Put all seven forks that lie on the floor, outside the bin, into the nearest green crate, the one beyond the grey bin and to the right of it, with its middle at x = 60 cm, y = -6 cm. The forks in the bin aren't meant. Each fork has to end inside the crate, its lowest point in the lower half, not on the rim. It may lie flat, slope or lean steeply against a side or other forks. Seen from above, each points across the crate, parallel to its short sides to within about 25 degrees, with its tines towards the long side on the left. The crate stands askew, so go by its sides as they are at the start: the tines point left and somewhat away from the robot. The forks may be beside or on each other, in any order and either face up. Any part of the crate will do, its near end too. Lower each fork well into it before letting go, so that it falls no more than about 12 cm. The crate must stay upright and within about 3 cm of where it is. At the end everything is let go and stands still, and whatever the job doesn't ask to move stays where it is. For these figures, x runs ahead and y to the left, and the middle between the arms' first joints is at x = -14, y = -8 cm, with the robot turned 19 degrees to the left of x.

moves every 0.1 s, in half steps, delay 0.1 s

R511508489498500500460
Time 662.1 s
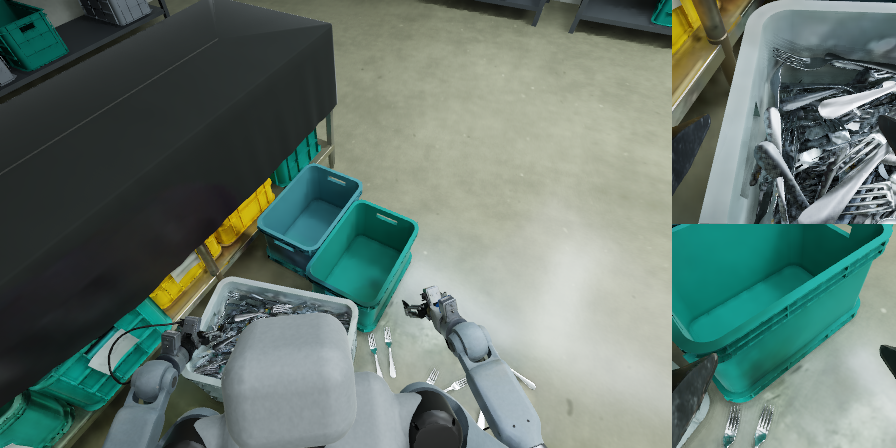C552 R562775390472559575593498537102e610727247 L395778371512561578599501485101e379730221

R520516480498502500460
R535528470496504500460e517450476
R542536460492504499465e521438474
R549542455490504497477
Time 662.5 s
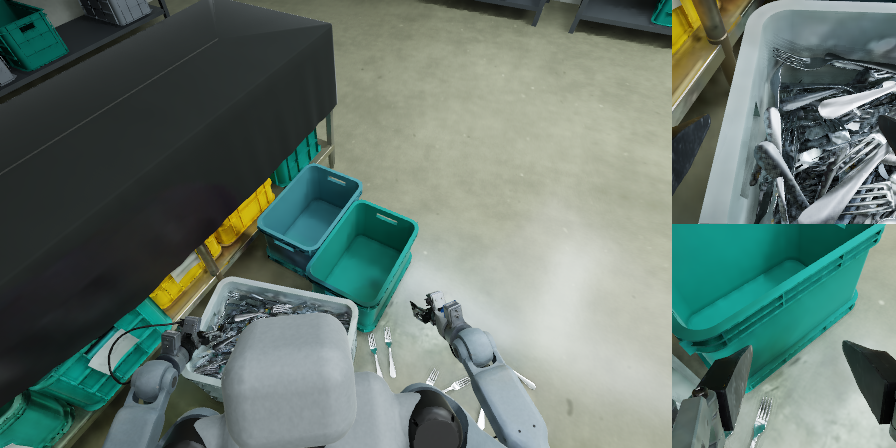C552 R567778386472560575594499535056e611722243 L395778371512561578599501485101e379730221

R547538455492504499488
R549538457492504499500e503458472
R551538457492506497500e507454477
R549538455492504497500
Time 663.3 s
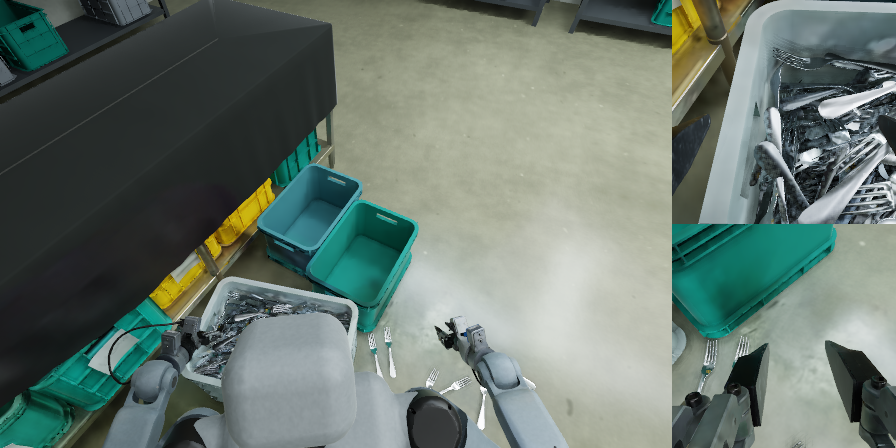C552 R584793368477568569595501530039e610709232 L395778371512561578599501485101e379730221

R549536457492504497500e499474486
R549538453492504497500
R547534455492504499500
R549536455492506499500
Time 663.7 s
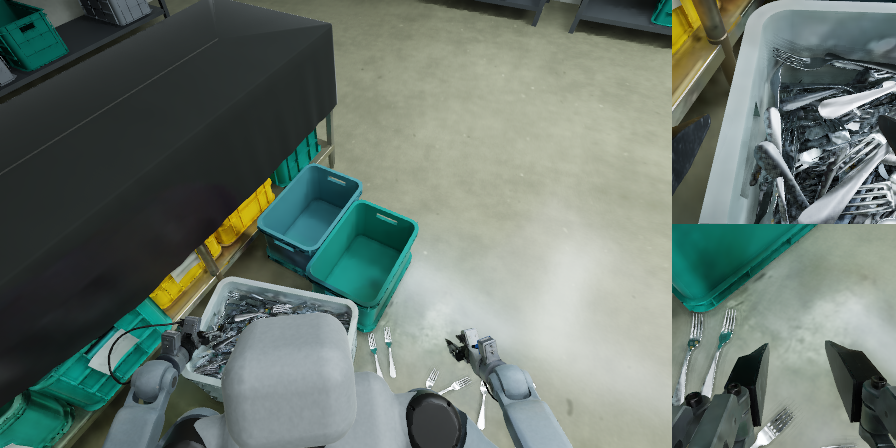C552 R593800360479572566596502528039e609705229 L395778371512561578599501485101e379730221

R549534457492504497500
R547536455492504499500
R549536455492504499500
R549536453492506499500
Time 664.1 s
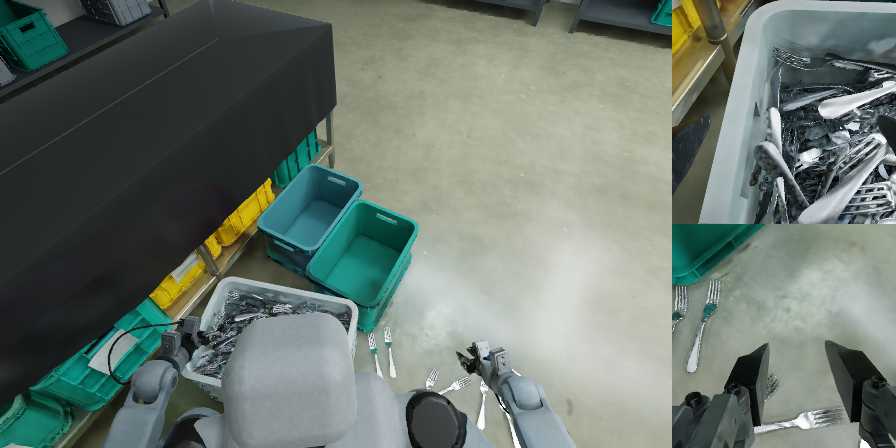C552 R602806351481575563597503526039e608702227 L395778371512561578599501485101e379730221

R549536453492504499500
R547536453492504497500
R549536453492504497500
R545536455492504499500
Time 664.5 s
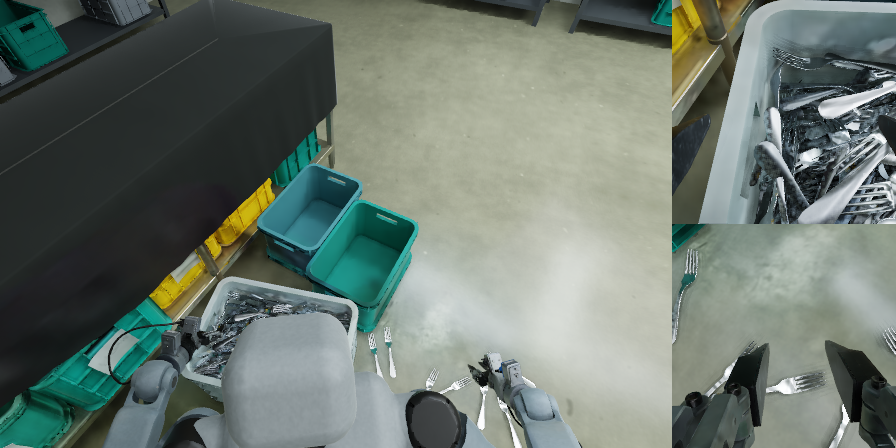C552 R611813342483579559597503523039e608701226 L395778371512561578599501485101e379730221

R549538453490504499500
R545536453492504499500
R545534453492504497500
R545534451492504497500
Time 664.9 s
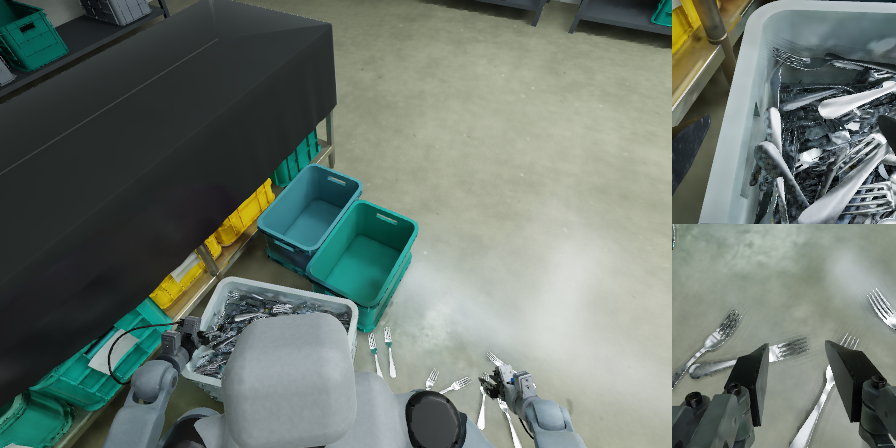C552 R620820334485582556598504520039e608700226 L395778371512561578599501485101e379730221

R545534451492504499500
R546534449492504499500
R545534451492504497500
R545532453494504497500
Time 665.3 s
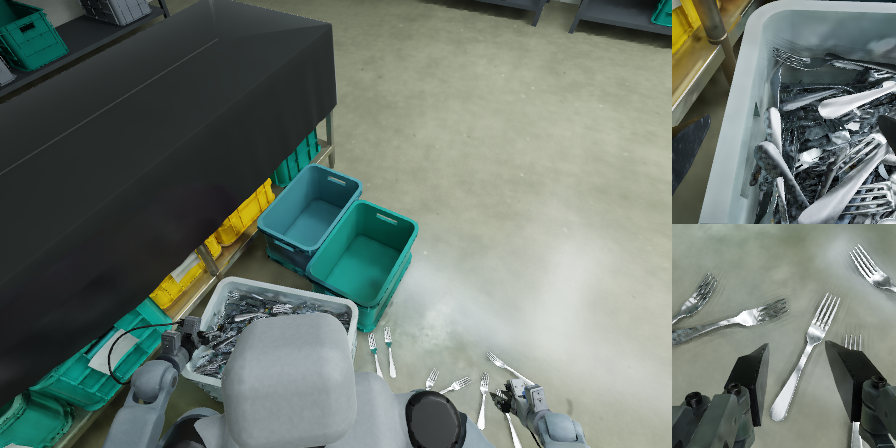C552 R629826323487585551598504517039e608700226 L395778371512561578599501485101e379730221

R543530452494504497500
R543532450494506497500
R541532452494506497500
R541534450494504497500
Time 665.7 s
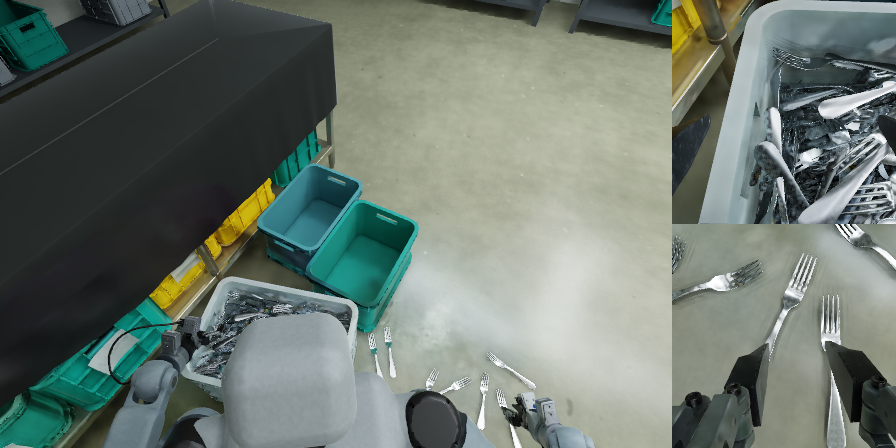C552 R638832314491587549599503514039e608701227 L395778371512561578599501485101e379730221

R541534452494504497500
R527522469496504498500
R520520478496502498500
R520524478496502498500
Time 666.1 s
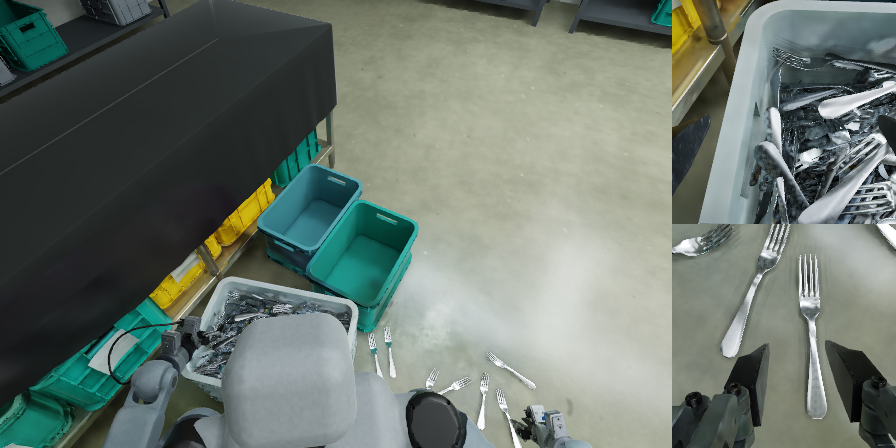C552 R644838306493589546599502511039e608703227 L395778371512561578599501485101e379730221

R523524474
R516516484
R513514487498502500500
R511514491
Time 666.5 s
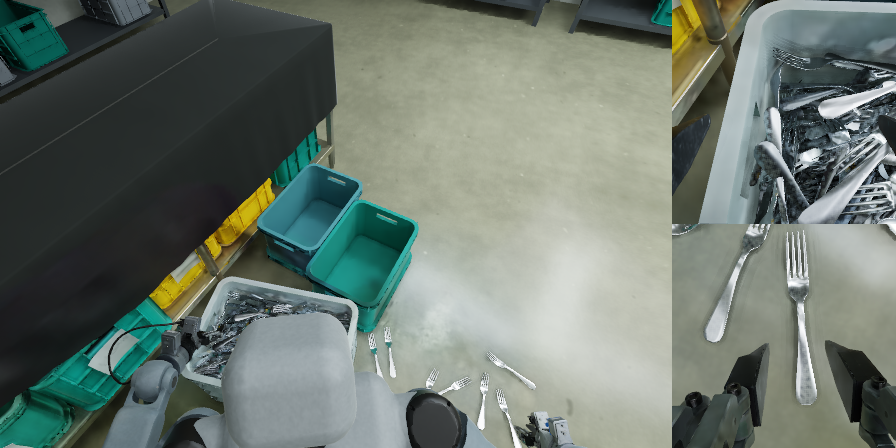C552 R648842302495589545600501510039e608705228 L395778371512561578599501485101e379730221

R509514491498502498500
R509514493
R507512493
R507512491
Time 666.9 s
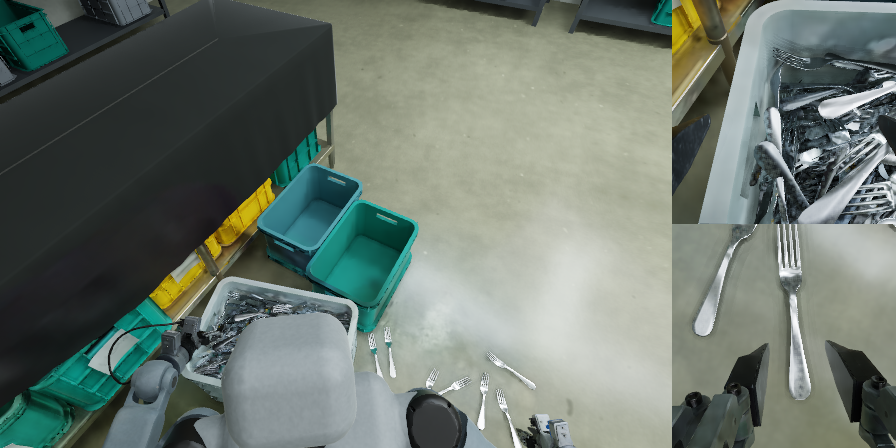C552 R649844300496590544600500509039e608707229 L395778371512561578599501485101e379730221

R507512491498500500500
R505510494
R502504498
hold
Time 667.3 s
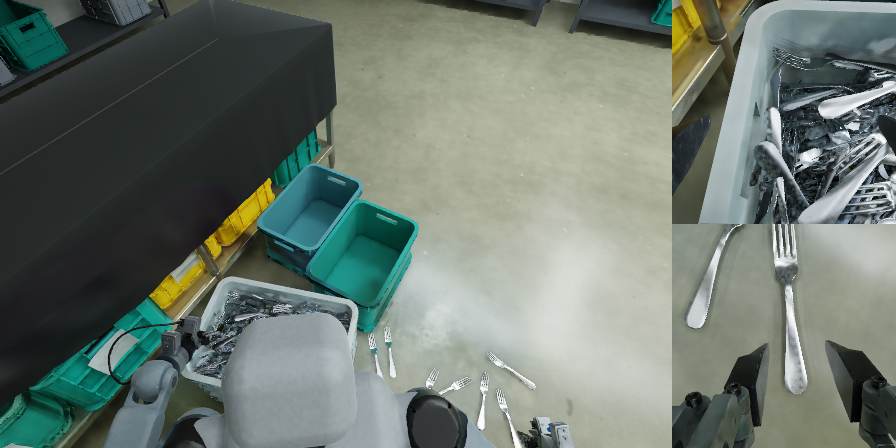C552 R650846299496590543600500508039e608709230 L395778371512561578599501485101e379730221

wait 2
R498514518
R494528536
R491538549500496500500
R491544551
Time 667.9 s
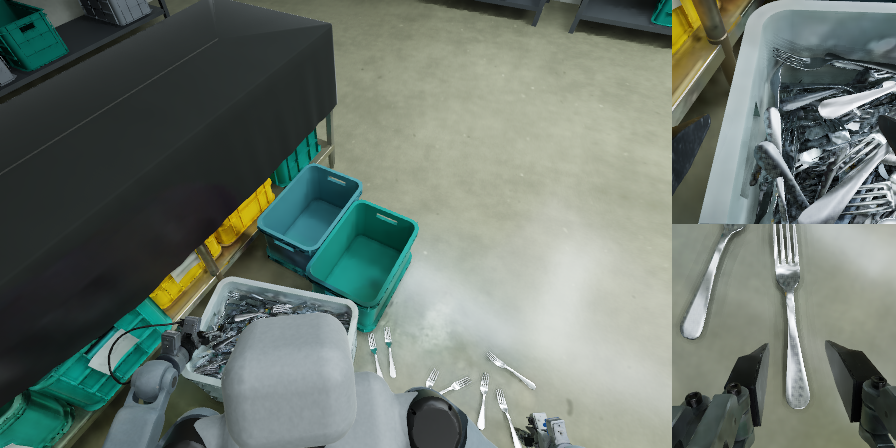C552 R650850303496590543600500509039e609712233 L395778371512561578599501485101e379730221

R494552542
R495556530500498500500
R499548512
R500538504
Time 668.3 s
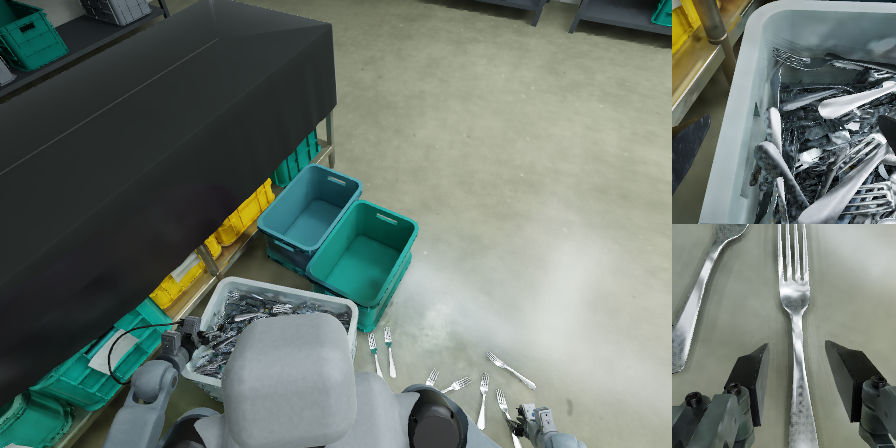C552 R648860311495590543599500511039e609721239 L395778371512561578599501485101e379730221

R500528498
R498520498
R500510500500500500461
R498506500500500500461
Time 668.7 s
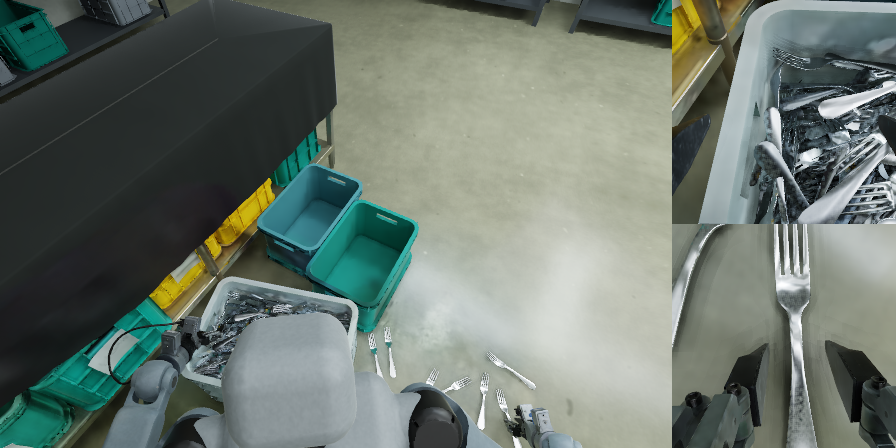C552 R649864311495590542599500511033e608726242 L395778371512561578599501485101e379730221

R498502498500500500473
R498502498500500500493
R498502500500502500492
R498502498500502500492
R498482498
R498462498
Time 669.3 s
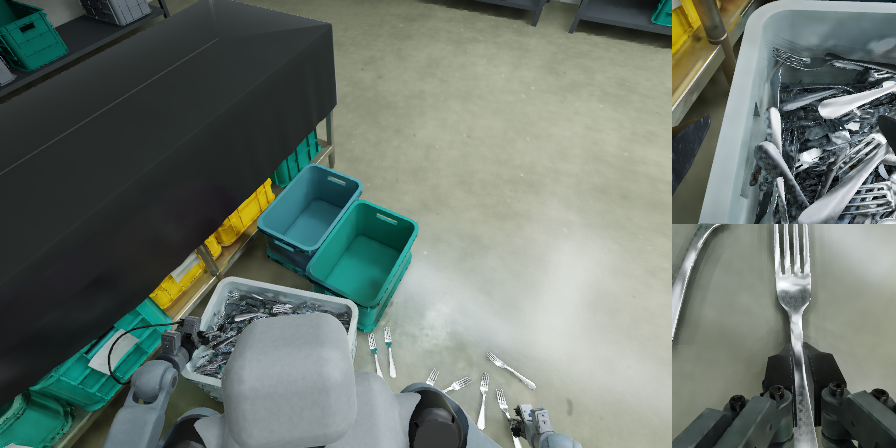C552 R649864311495590542599500511008e608725242 L395778371512561578599501485101e379730221

R484434518506496503492
R472414537510490503492
R466430541510490501492
R466452539508494501492
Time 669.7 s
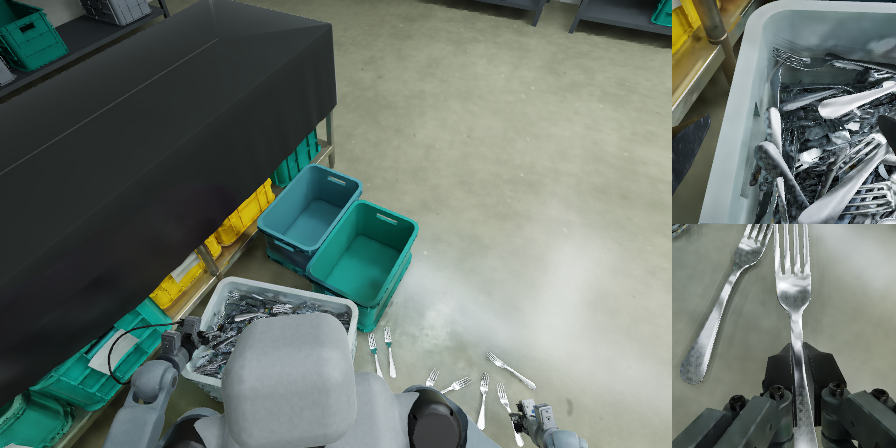C552 R646852314493589546599501514008e610717237 L395778371512561578599501485101e379730221

R478476522
R491490507
hold
hold
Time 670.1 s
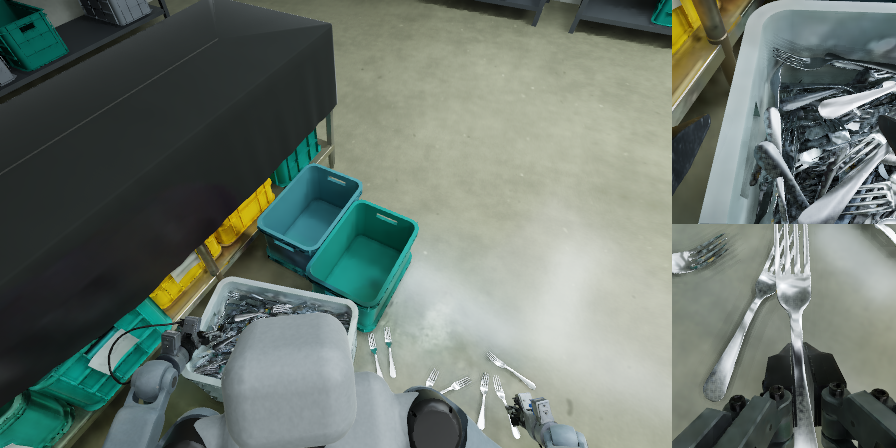C552 R642847318492588548599500516008e611713235 L395778371512561578599501485101e379730221

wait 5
R484484518504498500492
R468466537506496501492
R448444559510492503492
R436432572514490503492
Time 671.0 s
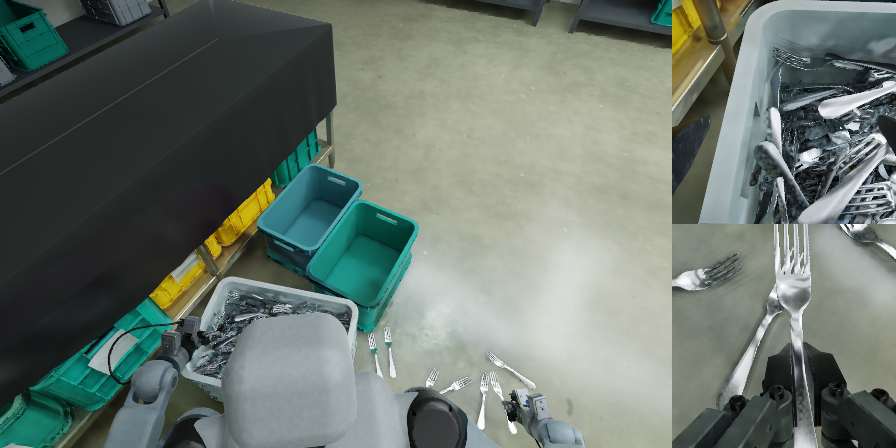C552 R638843323491586550598501517008e610712234 L395778371512561578599501485101e379730221

R431428577516490502492
R430430575516490502492
R428430575516490502492
R430428575514490501492
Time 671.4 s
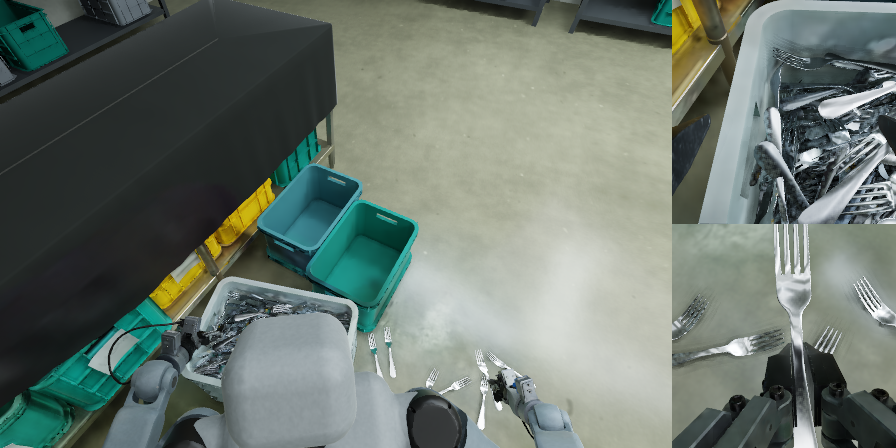C552 R625829338486580558597500524008e610708232 L395778371512561578599501485101e379730221

R430428575514490503492
R430426573516490502492
R430424573516488500492
R428424571516488502492
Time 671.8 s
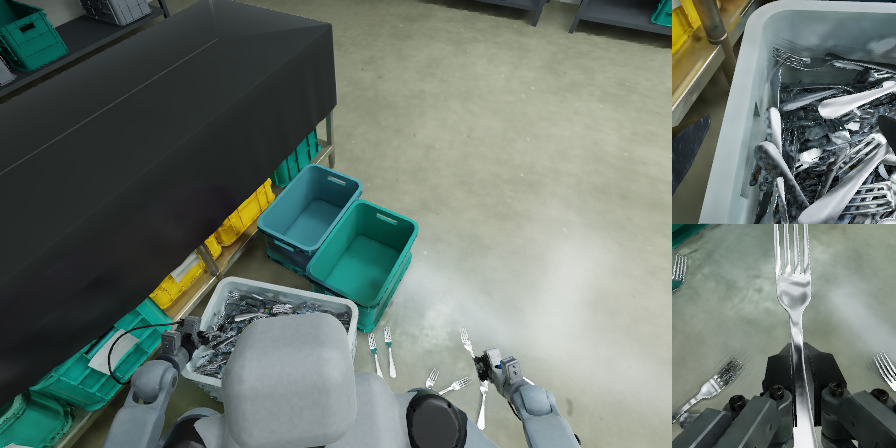C552 R612815352482574565596498529008e610707231 L395778371512561578599501485101e379730221

R428422571518488500492
R428420571518488500492
R422424570520488500492
R420428572520488498492
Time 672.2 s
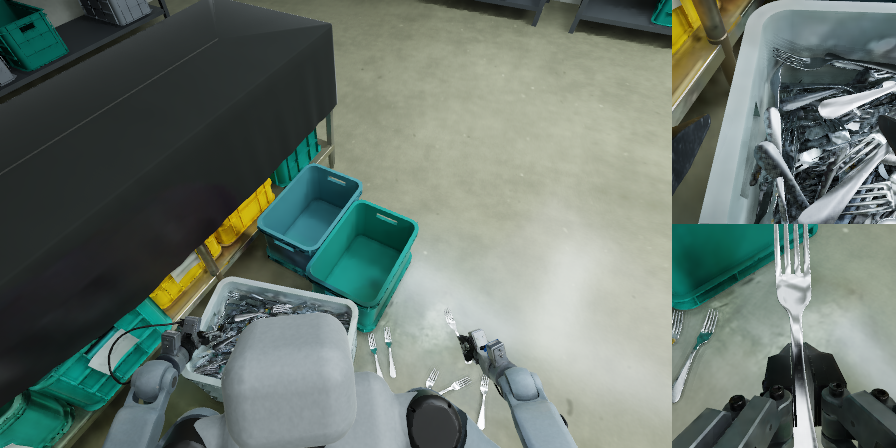C552 R598800366477566572593494536008e611708232 L395778371512561578599501485101e379730221

R427448563516490500492
R436464556514490499492
R445474548512492499492
R443478548512492501492
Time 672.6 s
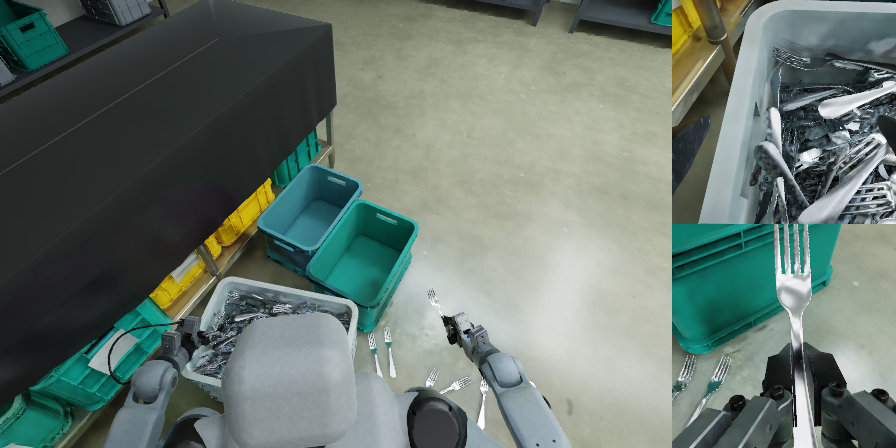C552 R585790378473558577591489540008e613711237 L395778371512561578599501485101e379730221

R440484550510490501492
R442488550508490501492
R446488553508492501492
R448492553506492501492e510528553
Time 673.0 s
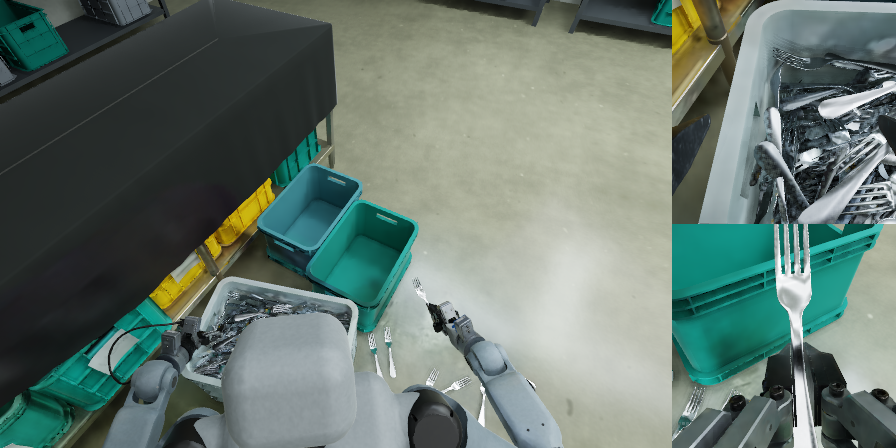C552 R573787388468552579589487545008e615715246 L395778371512561578599501485101e379730221

R448492551504490500492
R448490553504490498492
R448490553502488498492
R448492553502488498492
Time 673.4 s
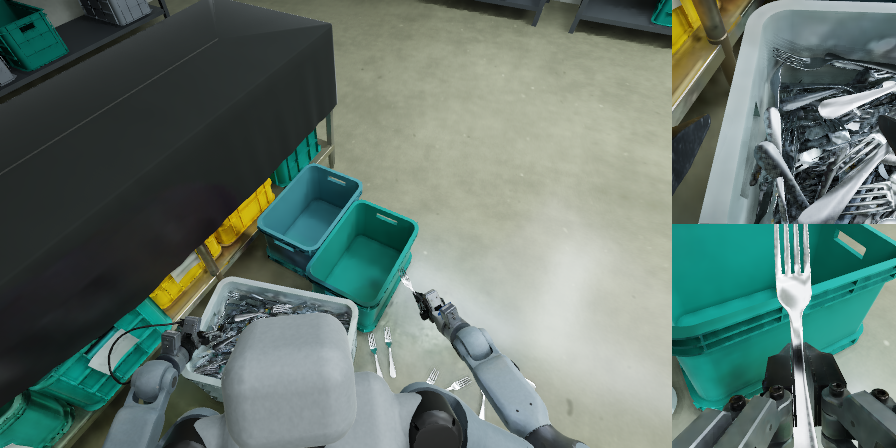C552 R562786398462550578585486550008e617720257 L395778371512561578599501485101e379730221

R452490553502488498492
R450488553500488498492
R452486555498488498492
R452486555498486496492
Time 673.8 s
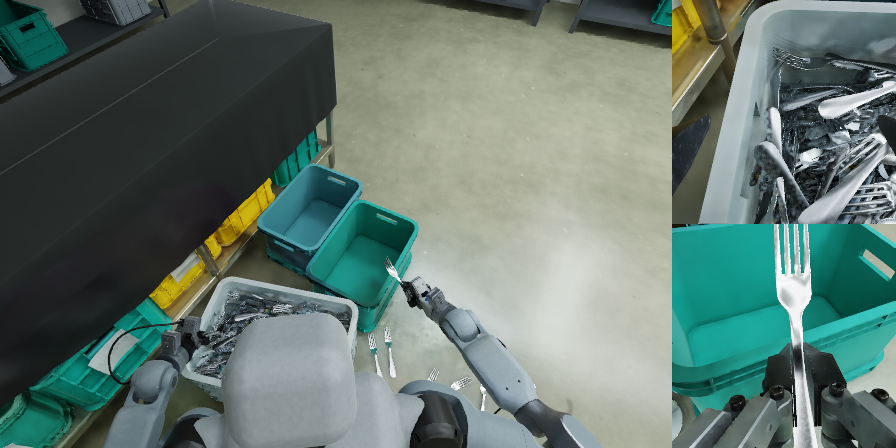C552 R552784408456551574581486557008e618724271 L395778371512561578599501485101e379730221

R454486557499484494492
R454486555498486496492
R454490557496486496492
R452494557495484493492
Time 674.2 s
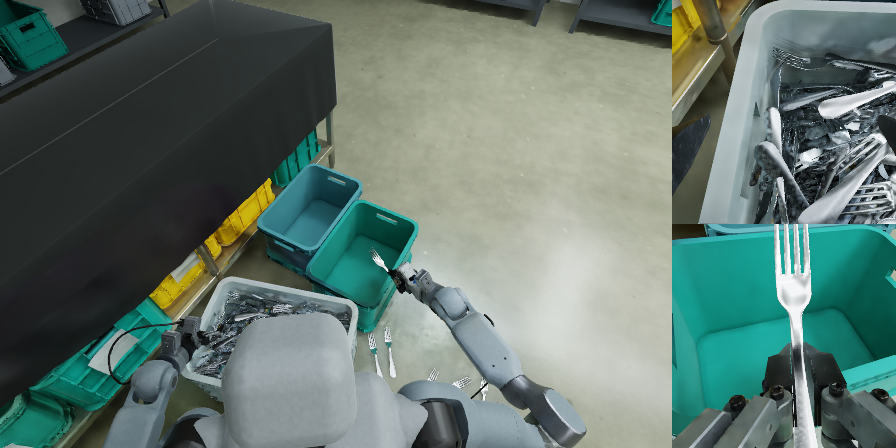C552 R541782418450554567573485566008e616730285 L395778371512561578599501485101e379730221

R456492558497486494492
R456500558495486493492
R456512558491484491492e470502595
R458514558491484489492e468494597
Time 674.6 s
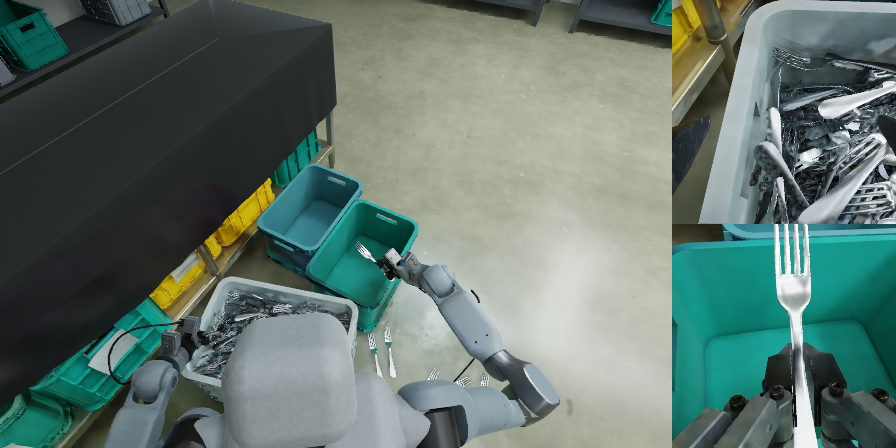C552 R531783428445560558564486575008e609734301 L395778371512561578599501485101e379730221

R466528553491484487492
R469544547490486485492
R475552544488488485492
R482556536490490485492
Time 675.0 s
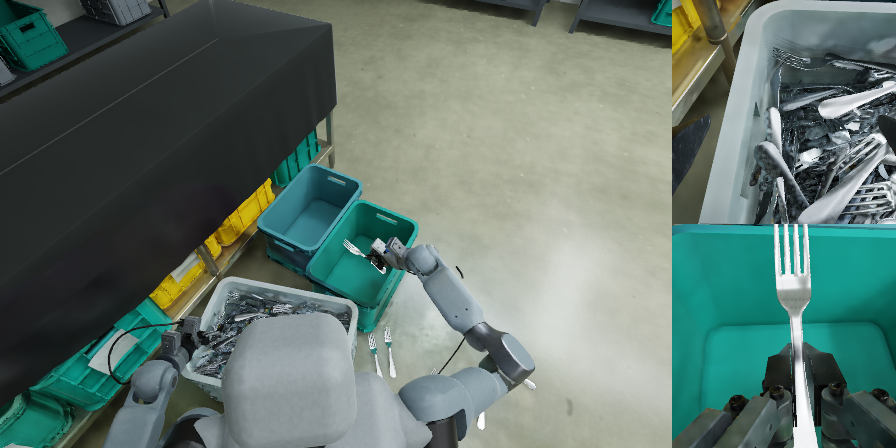C552 R523790437445569547553486583008e601734319 L395778371512561578599501485101e379730221

R493566529490492485492
R496570522490494485492
R500570518492496485492
R503572514492496485492
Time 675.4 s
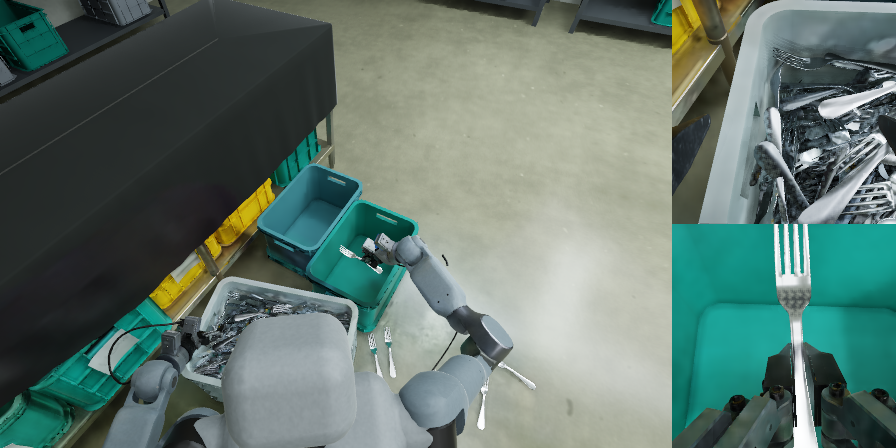C552 R520803442450578538547487587008e592734330 L395778371512561578599501485101e379730221

R505574513490498483492
R505572513492500483492
R505572511494502481492
R509574507494502481492
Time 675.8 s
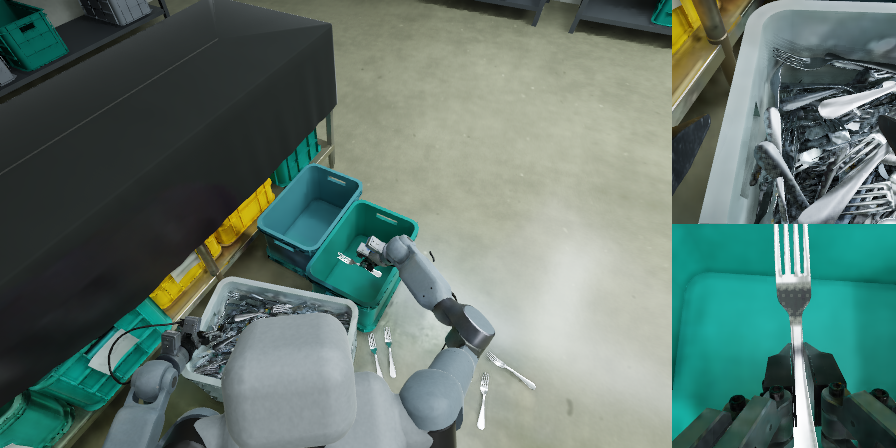C552 R519817444459585533544487589008e584735337 L395778371512561578599501485101e379730221

R507572507494502481492
R511574509496504477492
R511572509496506477492
R508544505497504488492
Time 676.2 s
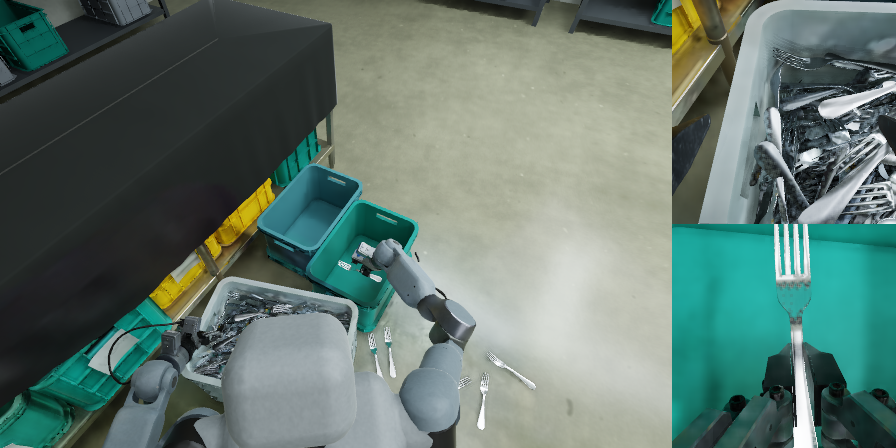C552 R520832445472591531544483588008e574737342 L395778371512561578599501485101e379730221

R509534507499504488492
R515538510500504484492
R502540504499502486492
R506528505501502490492
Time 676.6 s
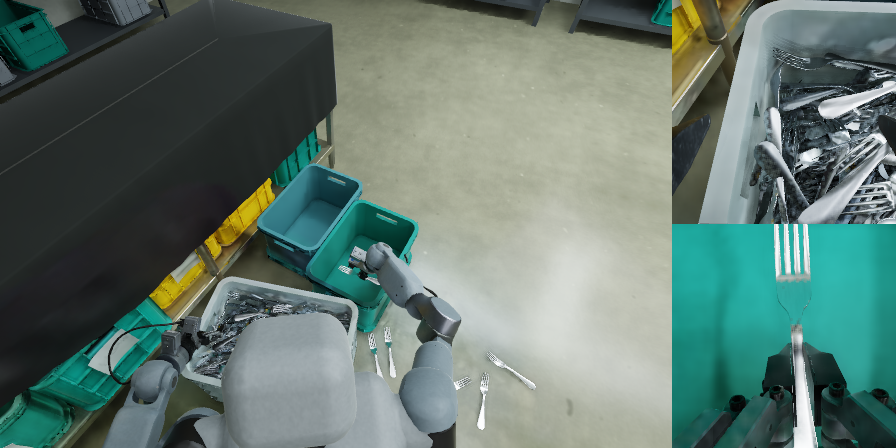C552 R520840446481593531544480588008e566738345 L395778371512561578599501485101e379730221

R512524505501504490492
R512522505499504488492
R504518502499502490492
R505514507501502492492
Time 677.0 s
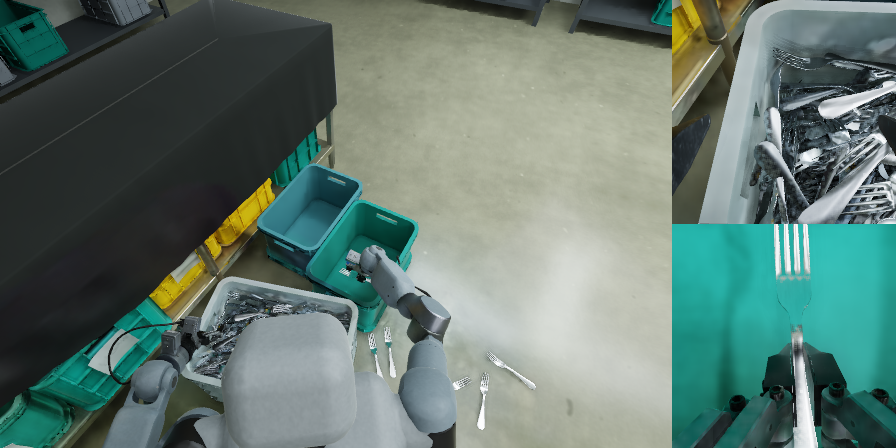C552 R520845447489594531544477587008e560739346 L395778371512561578599501485101e379730221

R510514505501502492492
R508514505501502494492
R506510505501502494530
R508510505501502494530
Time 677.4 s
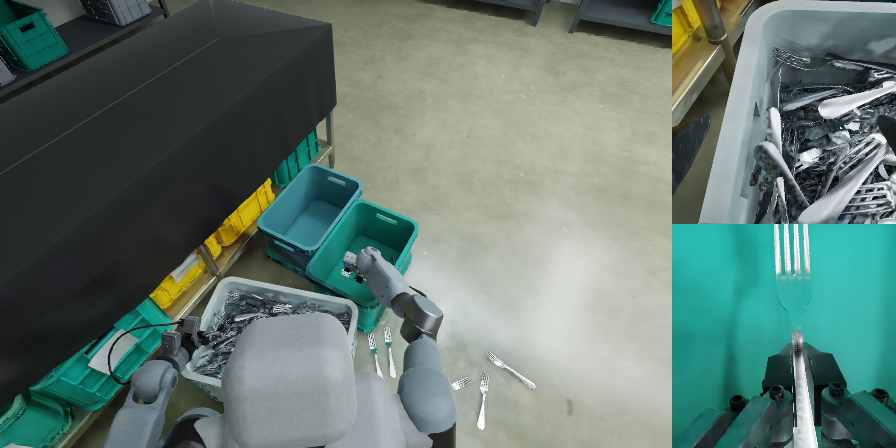C552 R520848447493595531544475586010e555739347 L395778371512561578599501485101e379730221

R506504503500500496525
R508502501500500498508
R508500503
R508500503
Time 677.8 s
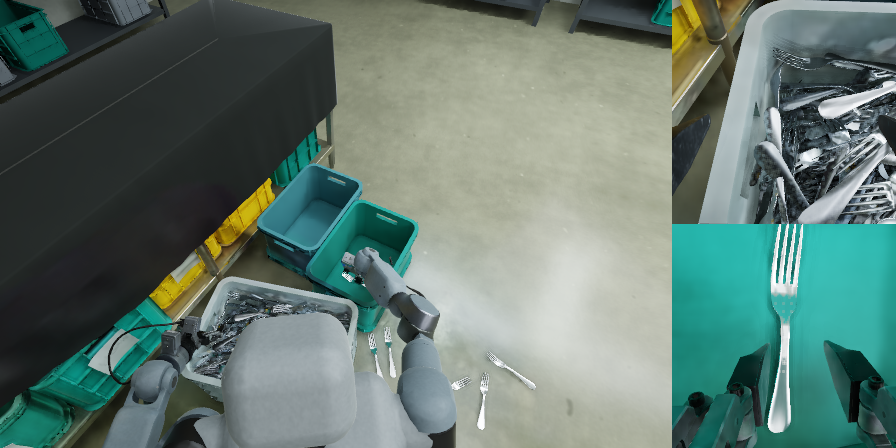C552 R520849447495595532544474586037e554739347 L395778371512561578599501485101e379730221

R508500503
R506498503
R504498502
R504500500
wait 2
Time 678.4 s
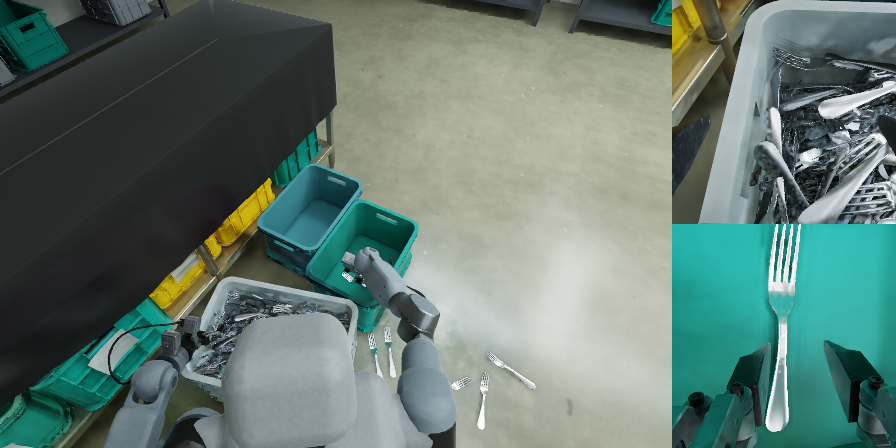C552 R521849448495595532544474586037e554739347 L395778371512561578599501485101e379730221

hold
hold
R501474494497498508500
R501450488494494517500
R510416483495492526500
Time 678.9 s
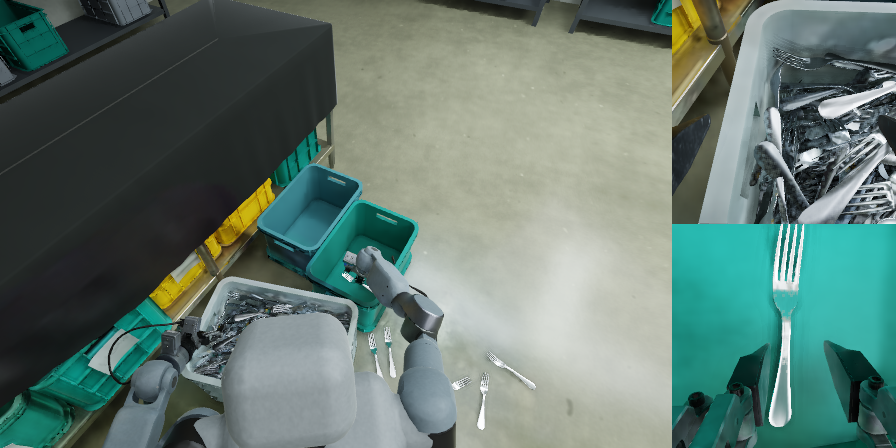C552 R522846446491595530544477587037e559738347 L395778371512561578599501485101e379730221

R509396475495492532500
R513388471497492530500
R516390465497492528500
R523394458499494524500
